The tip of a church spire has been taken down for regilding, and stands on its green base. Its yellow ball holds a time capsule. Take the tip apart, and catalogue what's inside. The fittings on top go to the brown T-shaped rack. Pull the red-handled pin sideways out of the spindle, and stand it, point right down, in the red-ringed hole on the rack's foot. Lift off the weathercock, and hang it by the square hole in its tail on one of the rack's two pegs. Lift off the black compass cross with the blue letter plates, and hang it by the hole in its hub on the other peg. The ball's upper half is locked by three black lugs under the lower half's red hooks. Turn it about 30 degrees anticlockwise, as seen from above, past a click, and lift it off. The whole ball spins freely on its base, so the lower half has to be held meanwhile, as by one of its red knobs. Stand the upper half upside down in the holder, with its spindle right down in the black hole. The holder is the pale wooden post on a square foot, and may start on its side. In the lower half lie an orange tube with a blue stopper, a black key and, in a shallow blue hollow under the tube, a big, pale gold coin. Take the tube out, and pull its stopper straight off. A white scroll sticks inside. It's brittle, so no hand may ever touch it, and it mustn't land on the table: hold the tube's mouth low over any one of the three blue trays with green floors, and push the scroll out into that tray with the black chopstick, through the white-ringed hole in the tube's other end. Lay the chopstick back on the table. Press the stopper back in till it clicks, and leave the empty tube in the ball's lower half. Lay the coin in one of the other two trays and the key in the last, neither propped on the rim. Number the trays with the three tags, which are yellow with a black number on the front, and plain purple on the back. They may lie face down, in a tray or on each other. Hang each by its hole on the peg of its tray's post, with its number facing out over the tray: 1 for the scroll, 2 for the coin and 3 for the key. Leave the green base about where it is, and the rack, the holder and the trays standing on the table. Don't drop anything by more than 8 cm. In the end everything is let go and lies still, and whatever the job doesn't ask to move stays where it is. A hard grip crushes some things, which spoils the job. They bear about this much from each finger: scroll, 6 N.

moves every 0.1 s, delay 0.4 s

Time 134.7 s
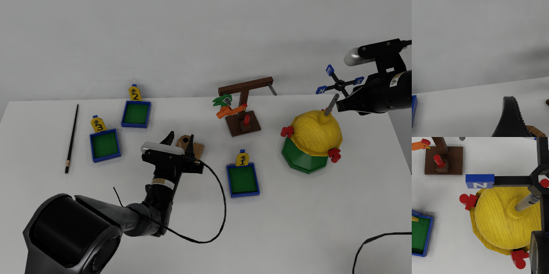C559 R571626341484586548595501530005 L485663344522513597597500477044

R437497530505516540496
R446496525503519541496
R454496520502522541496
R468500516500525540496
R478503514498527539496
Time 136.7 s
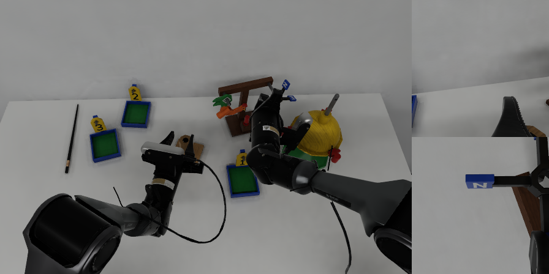C559 R534650364513531594471592474005 L485663344522513597597500477044

R507499503
R507500501
R508500500
R508500500
R508500500
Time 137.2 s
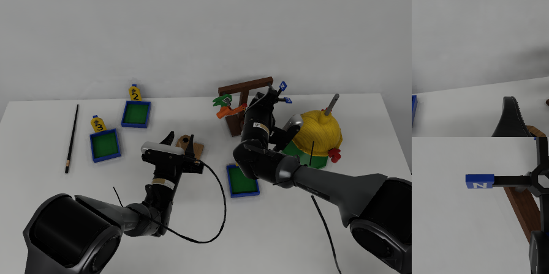C559 R533652367518530593466591477005 L485663344522513597597500477044

R506500500
R504500500
R502500500
hold
hold
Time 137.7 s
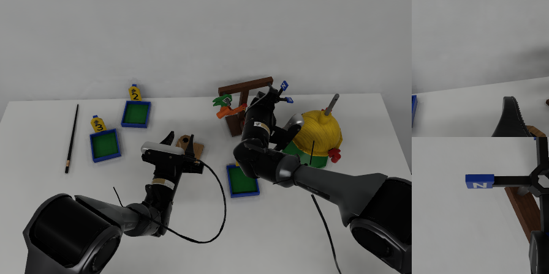C559 R534652368520531593466591477005 L485663344522513597597500477044

hold
R500500501
R500501502
R500501503
R499501504
R498501505
R498501505
R497500505
R497501505
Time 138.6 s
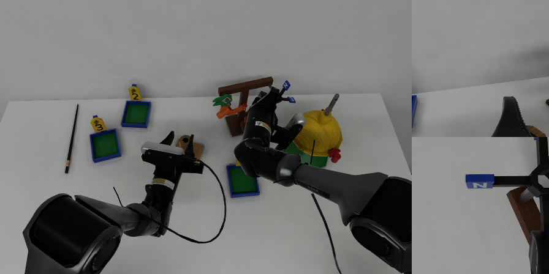C559 R535652368521531593467592477005 L485663344522513597597500477044

R496501505
R496501505
R496501504
R497501504
R497501503
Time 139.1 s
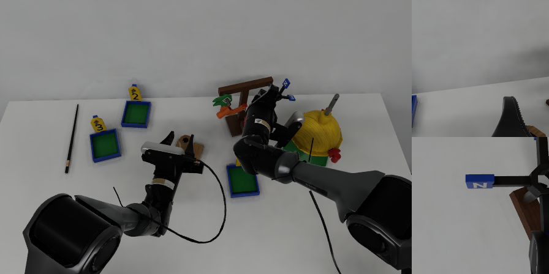C559 R535652370522530593467592478005 L485663344522513597597500477044

R497501502
R497501502
R497501502
R497501501
R498500501
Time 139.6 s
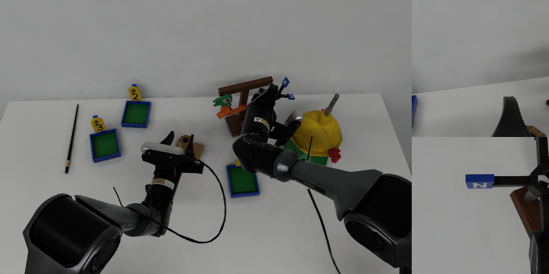C559 R535652371522530593467592478005 L485663344522513597597500477044

hold
hold
hold
hold
hold
R500500501
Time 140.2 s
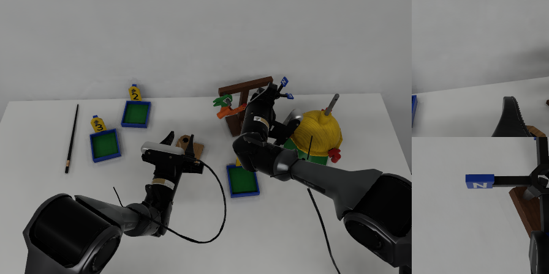C559 R534652371521530593467592477005 L485663344522513597597500477044

R499500502
R499501503
R499501505
R499501506
R499501507
R499501507
R499501507
R499501507
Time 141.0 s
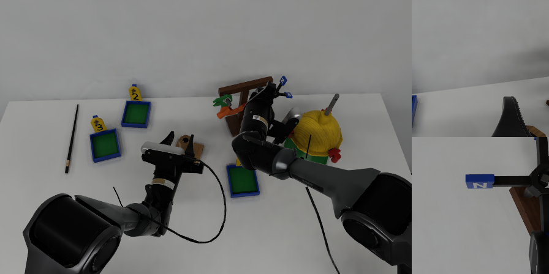C559 R534652372521530593467592477005 L485663344522513597597500477044

R499501505
R499501504
R499500502
hold
hold
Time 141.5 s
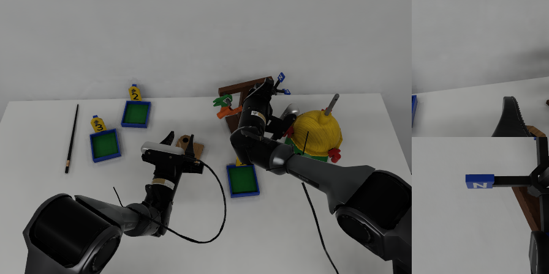C559 R533653375521530593467592477005 L485663344522513597597500477044

hold
R501500500500501500526
R501500500500501500526
R500500500500501500517
hold
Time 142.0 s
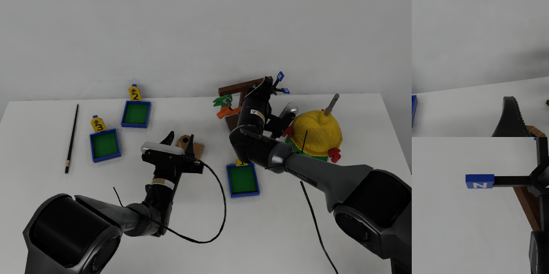C559 R533653376521530593467592477005 L485663344522513597597500477044

hold
hold
hold
R499498494
R496497489
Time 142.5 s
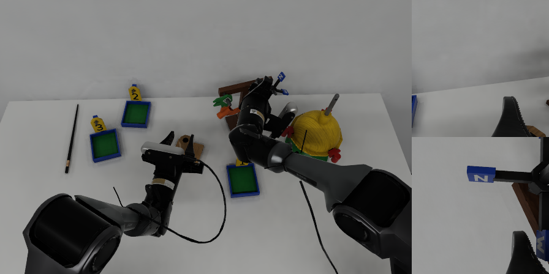C559 R533653376521531593467591477030 L485663344522513597597500477044

R495492481501499501500 L502500501
R495486475501499502500 L503499501500501500500
R505470480503499507500 L517496501501507497500
R514457487505498510500 L531492501501512494500
R526443495507497514500 L554486500502521490500
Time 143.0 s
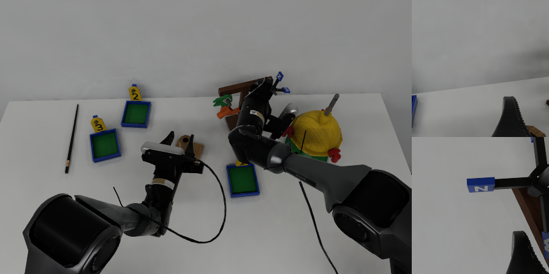C559 R533653375522531593467592478030 L485663344522513597597500477044

R534435500508495517500 L570484497501528488500
R538431498509494516500 L581483496500533488500
R538430495510493515500 L585483496500534489500
R541440491509490514500 L585484496500534492500
R544449490507488513500 L585485496501534495500
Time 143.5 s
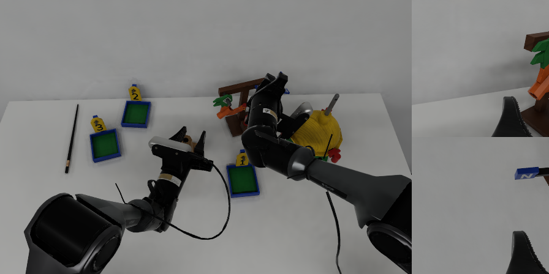C559 R537638369517528594457588481030 L496659346537507593593493464044

R547468485503485513500 L584488494502535501500
R548482481500483512500 L583491492503536505500
R544496469496481512500 L574498493505532511500
R540504460494480511500 L566504494506528515500
R529513449491480511500 L547509498506518514500
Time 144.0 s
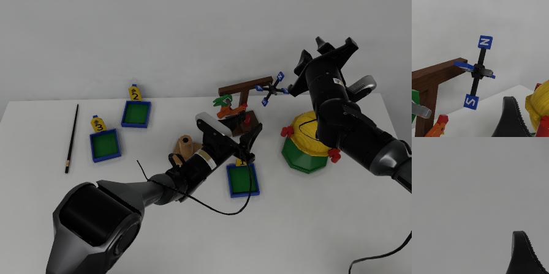C559 R557611369504520598439578487030 L531649347576496565564484425044

R521520442488481511500 L531511501505511512500
R512538448484484512500 L515510502503505508500
R507553456480488512500 L506508503500502505500
R504568467477492512500 L502506503
R503576473475495512500 L501504503
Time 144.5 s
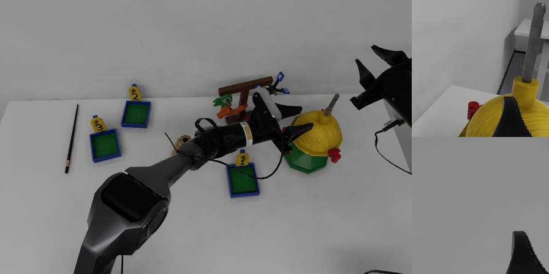C559 R579609356479524595431566468030 L558647346595503529530498405044

R502579473473497514500 L501504503
R500582470472498516500 L501504504
R497577465472499518500 L500503503
R495571461473499518500
R493553466479500516500
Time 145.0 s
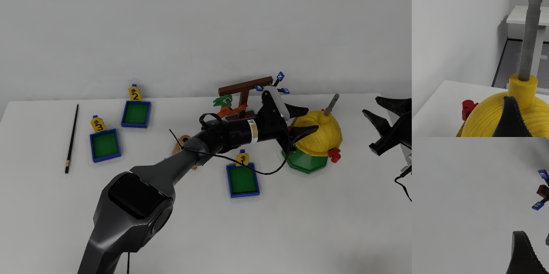C559 R585632341465545582428543445030 L561648346596508526526500403044

R491537472484500513500
R492520482490500509500
R493510489494499506500
R494505492496499504500
R494504493497499504500
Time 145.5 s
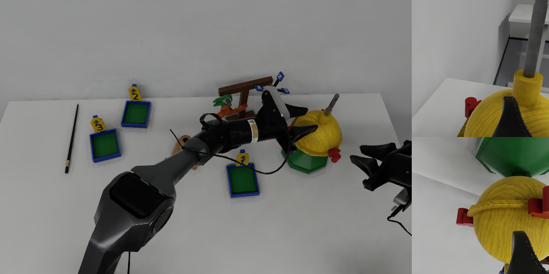C559 R586660329455563563423509437030 L561649347596509526526500404044

R494504494497499504500
R494504494497499504500
R495503495498499503500
R497502497
R499501498
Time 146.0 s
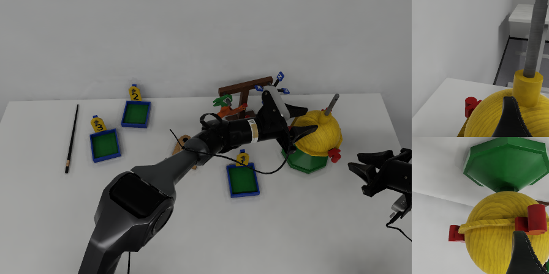C559 R586663327453564560423503437030 L561649347596509526526500404044

hold
hold
hold
hold
R498502503 L504500501
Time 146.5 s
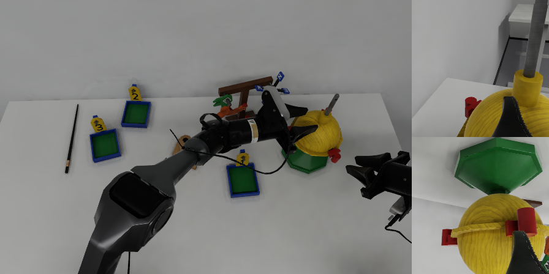C559 R585664326451564559423500436030 L561649347596509526526500404044

R496504505 L507500502
R493507510 L515501503
R491510515 L522502503
R491512518 L526503503
R492513519502502499500 L527503503
R494509517502502499500 L521503502
R496506514502502498500 L515503501
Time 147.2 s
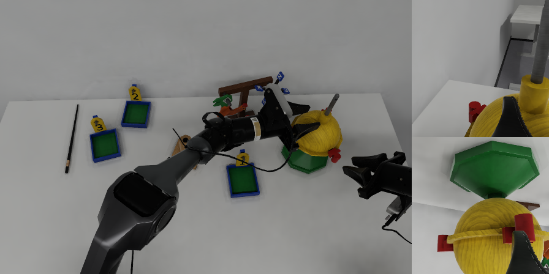C559 R583666326449565557424498435030 L563649349596508527527500404044

R499502510502502498500 L508502500
R501499507502501498500 L504501500
R502498506 L503500499
R502498505 L502499499
R502498505 L502500498
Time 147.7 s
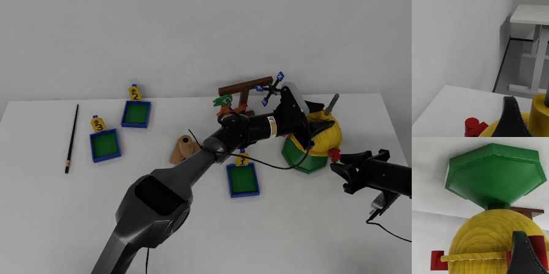C559 R579671331450565557424498436030 L572650351596509526527500404044

R502497505 L502500498
R502497505 L502500498
R502498504
R501498502
hold
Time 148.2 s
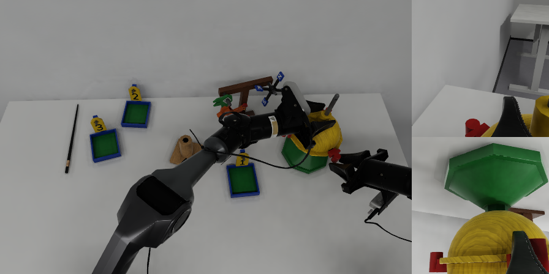C559 R579671331450565557424498435030 L572650351596509527527500404044

hold
hold
R500500500500500500470 L500500500500500499460
R500500500500500500470 L500500500500500499460
R500500500500500500485 L500500500500500499472
R500500500500500500485 L499500500500500500476
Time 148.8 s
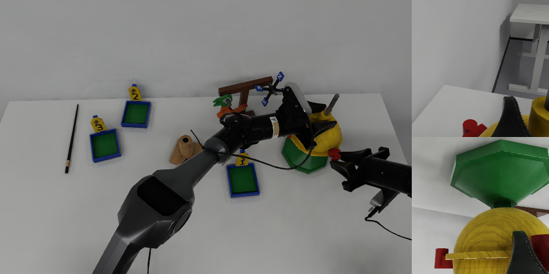C559 R579671332451565559423500436030 L573650351596509526526500404044

R500500500500500500485 L499500500500500500476
L500500500500500500476
L500499500500498499490
L500498500500495499490
L500498501500490499490
L500498502500485499490
L500498502500482499490
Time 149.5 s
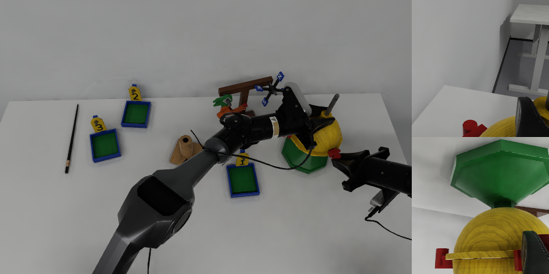C559 R579671332451565559423500436016 L573650351596509527527500404025

L499498502499481500490
L499498501499481500490
L499499500499481500490
L498499501499482501490
L498499501499483501490
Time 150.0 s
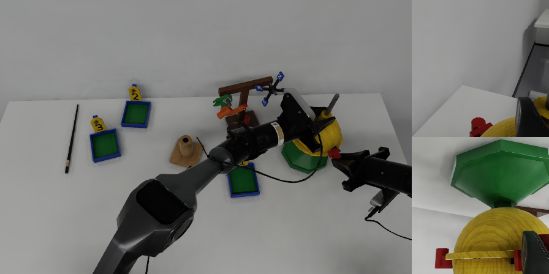C559 R579671332451565559423500436016 L573650351590507542543500409025

L498499501500484501490
L496499502499485501490
L497500501499488501490
L497500501499491501490
L498500501500495501490
